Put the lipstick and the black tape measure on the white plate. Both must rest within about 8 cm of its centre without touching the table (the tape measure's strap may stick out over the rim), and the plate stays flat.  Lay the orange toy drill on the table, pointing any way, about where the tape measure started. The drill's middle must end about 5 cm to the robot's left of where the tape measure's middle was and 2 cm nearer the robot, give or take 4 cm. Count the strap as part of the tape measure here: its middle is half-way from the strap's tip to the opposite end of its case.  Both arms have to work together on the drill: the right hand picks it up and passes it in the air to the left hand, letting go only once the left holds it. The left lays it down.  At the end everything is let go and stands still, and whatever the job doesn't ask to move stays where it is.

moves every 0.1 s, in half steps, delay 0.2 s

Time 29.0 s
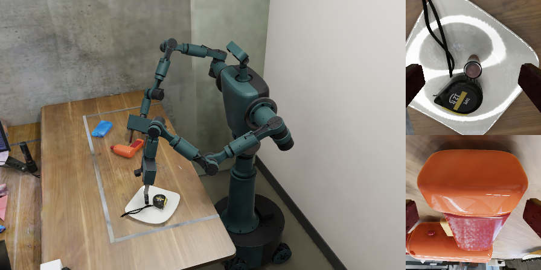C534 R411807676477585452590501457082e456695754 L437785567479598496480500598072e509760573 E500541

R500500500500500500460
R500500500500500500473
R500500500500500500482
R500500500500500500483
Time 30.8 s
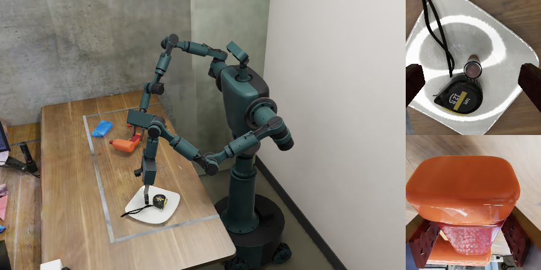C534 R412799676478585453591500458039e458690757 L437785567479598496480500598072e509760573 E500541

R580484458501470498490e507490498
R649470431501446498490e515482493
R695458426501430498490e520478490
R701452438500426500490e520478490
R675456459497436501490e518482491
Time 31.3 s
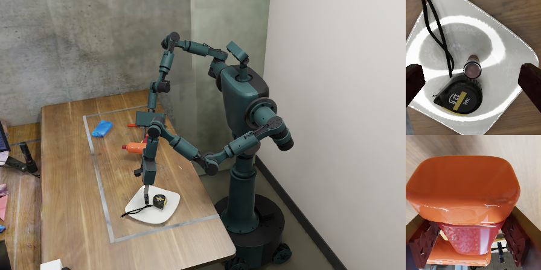C534 R434794666493586449599499486039e460687756 L437785567479598496480500598072e509760573 E500541

R613470478498458499490e510488495
R542488494500484500490e503496497
R505498498
hold
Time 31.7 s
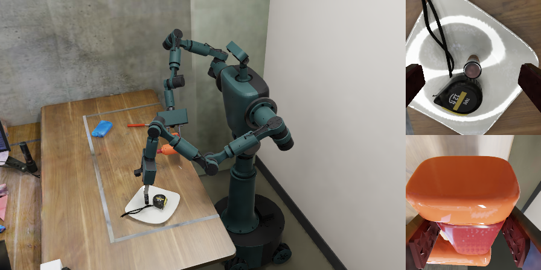C534 R466786658514585449597499526039e463684755 L437785567479598496480500598072e509760573 E500541

hold
hold
L499498521503500499500e496500511
L503492577508500496500e486498540
L514482642511498491500e478494577
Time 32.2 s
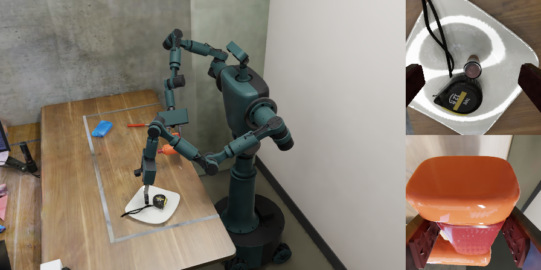C534 R466786658514585450596500527039e463684755 L437785567480598496480500598072e508760575 E500541

L528472688515496486500e475486608
L542460707516498484500e480480624
L559450703512500485500e490474628
L565448677508500488500e499474618
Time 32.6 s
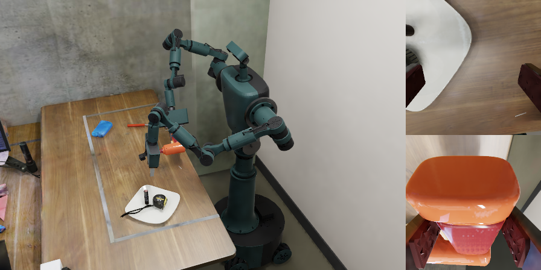C534 R466786658514585449596500527039e463684754 L442781599488599505476492597072e505758591 E500541

L559456635504500489500e506476593
L538472579503500492500e506482557
L515488529e503494522
L502498505
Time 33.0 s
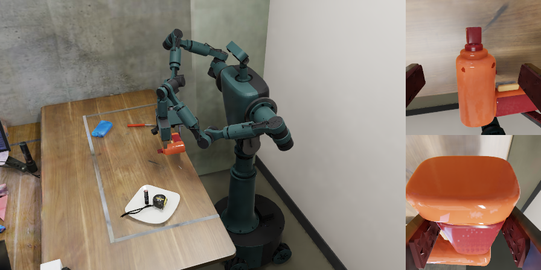C534 R466786658514585449596500527039e463684755 L454770633497599510474489596072e504753613 E500541

hold
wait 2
L502512501
L502524501
L502528501
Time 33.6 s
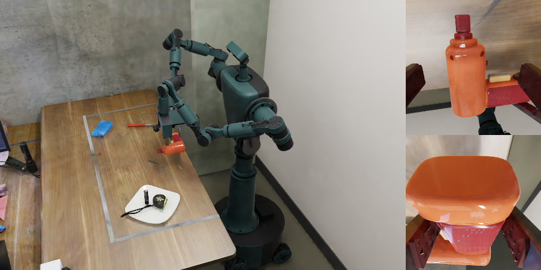C534 R466786658514585449596500527039e463684755 L455770635498599511474489596072e504753615 E500541

L502524501
L500522500
L500520500
L502516501
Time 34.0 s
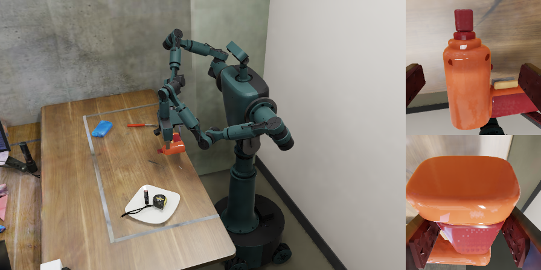C534 R466786658514585449596500527039e463684755 L456775635498599510474490596072e505757615 E500541

L502516501500498500500
L500514500
L500514500
L500512500
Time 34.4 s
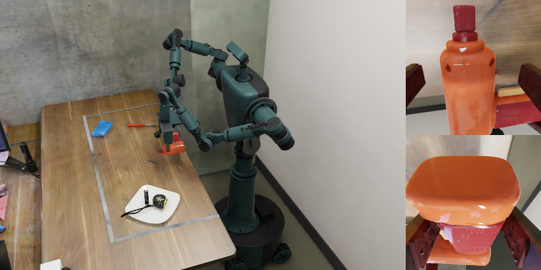C534 R466786658514585449596500527039e463684755 L456779635498599510474490596072e506760615 E500541

L500512500
L502510501
L502508501
L500508500
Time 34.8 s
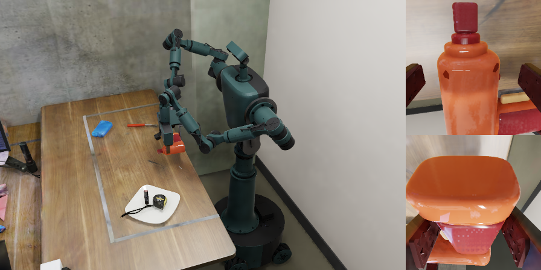C534 R466786658514585449596500527039e463684755 L456781635498599510473489596072e507763615 E500541

L500508500
L500506500
L500506500
L500506500
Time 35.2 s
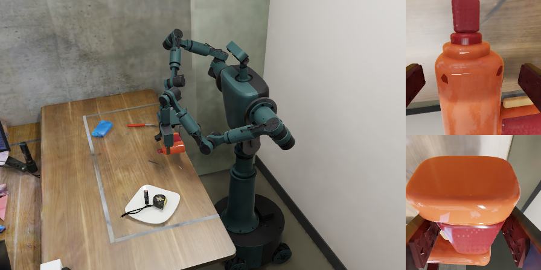C534 R466786658514585449596500527039e463684755 L456783635498599510473490596072e507764615 E500541

L500506500
L500504500
L500504500
L500504500
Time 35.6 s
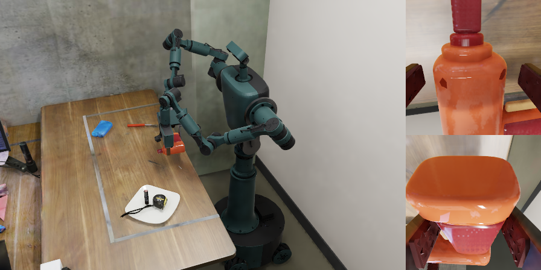C534 R466786658514585449596500527039e463684755 L456784635498599510473490596072e507765615 E500541

L500506500
L500506500
L500504500
L500504500500498500500
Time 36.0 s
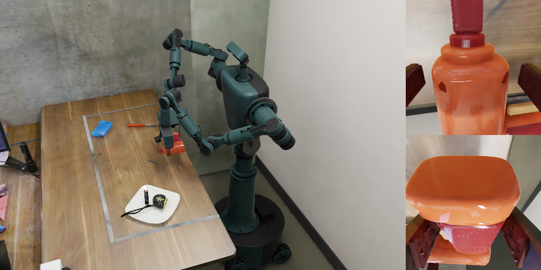C534 R466786658514585449596500527039e463684755 L456785635498599510473490596072e507766615 E500541

L500504500
L500504500
L500502500500500500460
L500500500500500500460
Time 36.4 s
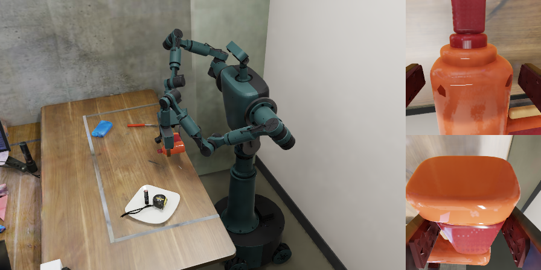C534 R466786658514585449596500527039e463684755 L456786635498599510473490596072e508766615 E500541

L500500500499500502465
L500500500500500500474
L500500500500500500475
L500500500500500500475
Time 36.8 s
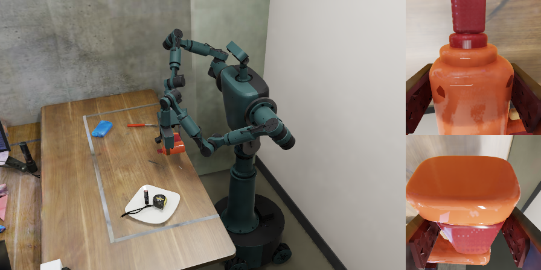C534 R466786658514585449596500527039e463684755 L456786635497599510472489596048e508767615 E500541

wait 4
R500500500500500500534
R500500500500500500534
R500498500500500500522
hold
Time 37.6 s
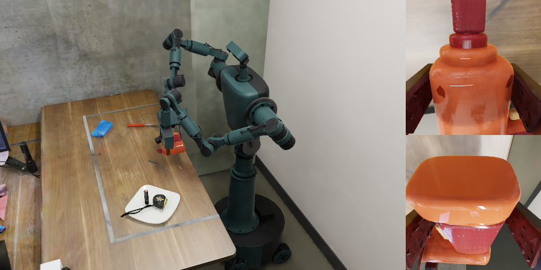C534 R466786658514585449596500527059e463684755 L456786635497599510473489596048e508767615 E500541

hold
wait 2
R499488504
R497478508
R497474509
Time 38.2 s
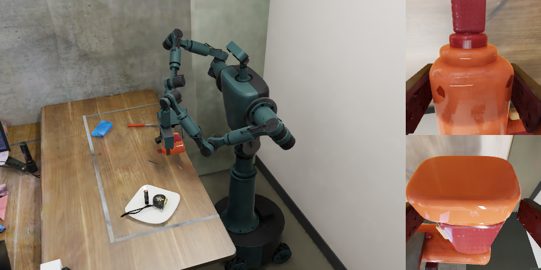C534 R466786659514585449596500527072e463684755 L456786635497599510473489596048e508767615 E500541

R499474510
R499474510
R498482506
R498482506
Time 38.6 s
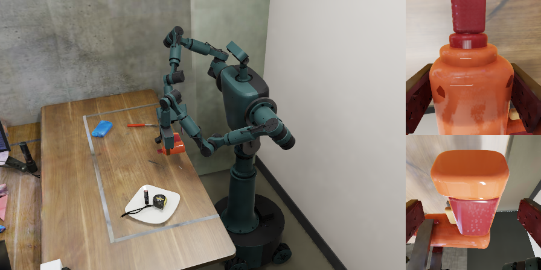C534 R465780660514585449596500526072e464681758 L456786635497599510473489596048e508767615 E500541

R497478508
R497474509
R497474509
R497474509
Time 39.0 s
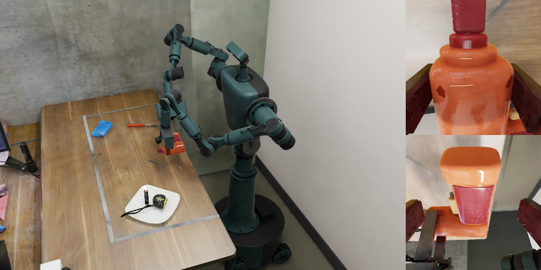C534 R464776662514585449597500526072e465679761 L456786635497599510473489596048e508767615 E500541

R500482506
R499494502
hold
hold
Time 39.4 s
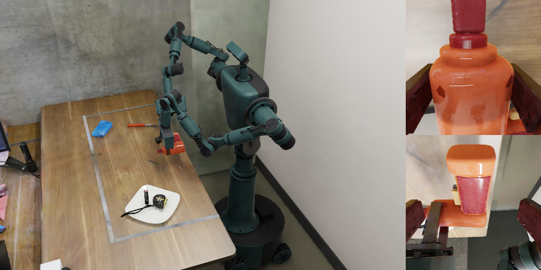C534 R464771663514585449597500526072e466678765 L456786635497599510473489596048e508767615 E500541

hold
R471484522e491502526
R411456575e470510587
R371440622e462520629
R396456610e475520608
R454484552e492510548
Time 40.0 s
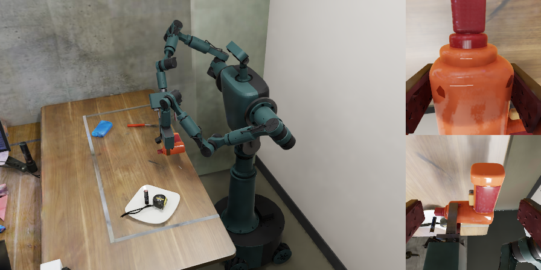C534 R452765674514585449596500528072e463679774 L456786635497599510472489595048e508767615 E500541

R492496510
hold
hold
hold
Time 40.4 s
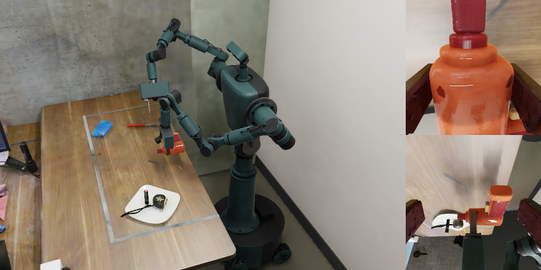C534 R442761685514585449597500526072e460681786 L456786635497599510473489596048e508768614 E500541

L489530488499506502490e503516484
L474588466499516502490e509546455
L476602460501516498490e513548450
L491552478499506497490e507524475
L499510496
hold
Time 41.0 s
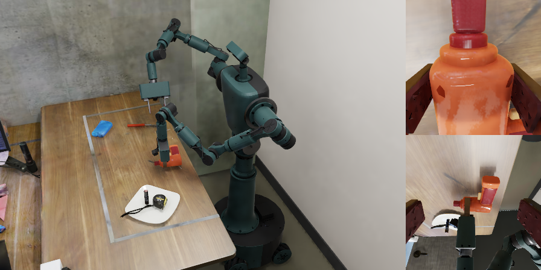C534 R442761685514585449597500526072e460681786 L452801629499599510481490598048e510774608 E500541

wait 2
L500512500
L500524500
L502528501
L500524500
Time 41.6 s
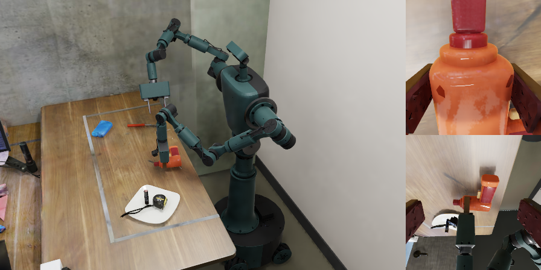C534 R442761685514585449597500526072e460681786 L452803629498599510481490598048e510775607 E500541

L500516500
L500514500
L500508500500500500518
L500502500500500500518
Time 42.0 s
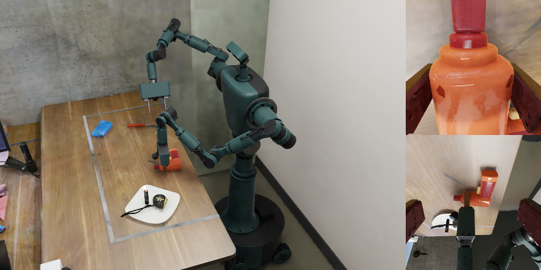C534 R442761685514585449597500526072e460681786 L452807629498599510481490598048e511778607 E500541

L500500500500500500510
hold
hold
hold
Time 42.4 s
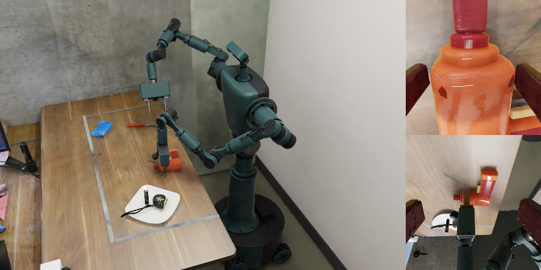C534 R442761685514585449597500526072e460681786 L452807630498599510482489598065e511778607 E500541

L501488498
L501476498
L501472498
L501472498
L501472498
L500476500
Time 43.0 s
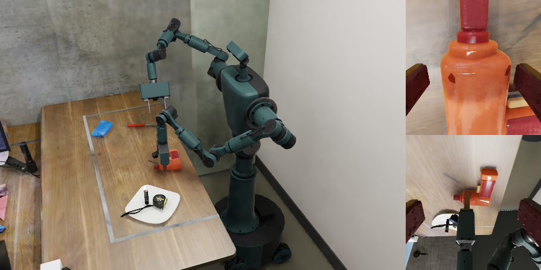C534 R442761685514585449597500526072e460681786 L452804629498599510481490598065e510776607 E500541

L498476499500500500521
L501474498500500500521
L501472498500500500508
L501472498
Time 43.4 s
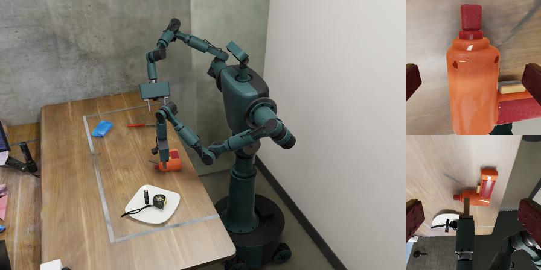C534 R442761685514585449597500526072e460681786 L452798629498599510481490598082e509772607 E500541

L501472498
L500476500
L500488500
hold
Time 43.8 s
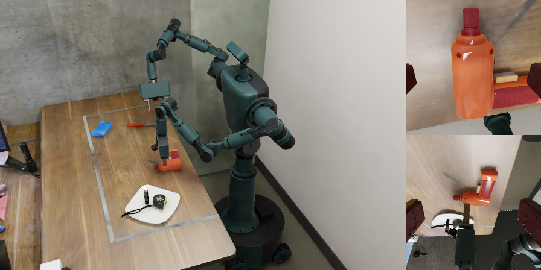C534 R442761685514585449597500526072e460681786 L452792628498599510481490598086e507769607 E500541

hold
hold
hold
hold
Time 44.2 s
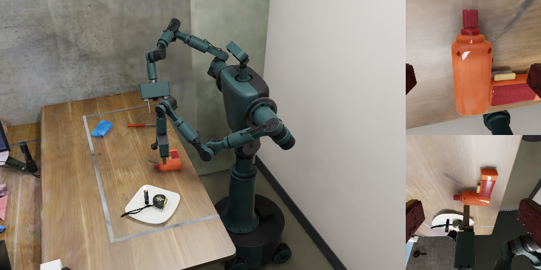C534 R442761685514585449597500526072e460681786 L452791628498599510481490598086e507768608 E500541

hold
hold
hold
hold
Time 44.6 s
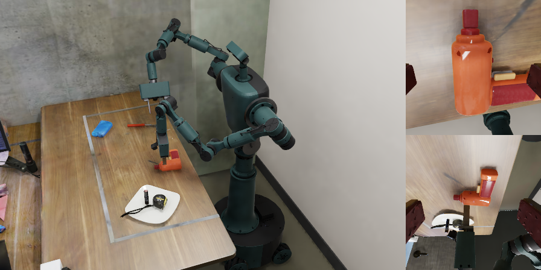C534 R442761685514585449597500526072e460681786 L452791628498599510481490598086e507768608 E500541

hold
hold
hold
hold
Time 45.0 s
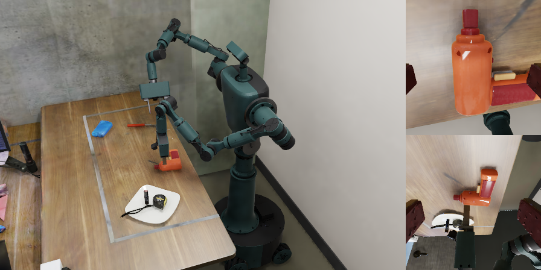C534 R442761685514585449597500526072e460681786 L452791628498599510481490598086e507768608 E500541

done
